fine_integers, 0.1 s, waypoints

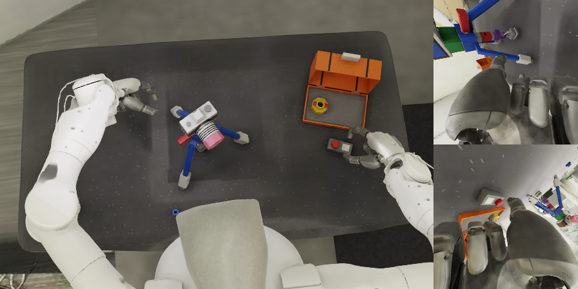R 398 -402 56, 15 55 -82, -92 38 9, 51, tips -52 -67 198, -50 -126 197, -23 -77 97, -4 -81 91, 15 -88 82. L 549 160 146, -41 -58 -70, 81 11 -57, 59, tips -50 65 200, -50 135 199, -21 75 100, -1 76 94, 18 83 84. Camera 75 26 1538, 24 -2 -97, -10 -100 0
39789,-40223,5643,-14346,22037,5520,5103,-5248,-6716,19843,-4951,-12630,19734,-2312,-7749,9686,-358,-8057,9078,1541,-8762,8194,54932,15980,14608,17060,23352,-12077,5852,-5003,6515,19992,-4953,13529,19949,-2056,7530,10042,-99,7604,9431,1817,8276,8442

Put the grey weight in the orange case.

39814,-38648,6707,-12839,22042,6811,5276,-5200,-6836,19824,-4901,-12502,19717,-2312,-7749,9686,-358,-8057,9078,1541,-8762,8194,55001,15979,14635,16922,23355,-12166,5865,-5002,6510,19993,-4967,13566,19949,-2056,7531,10041,-100,7605,9430,1817,8276,8442
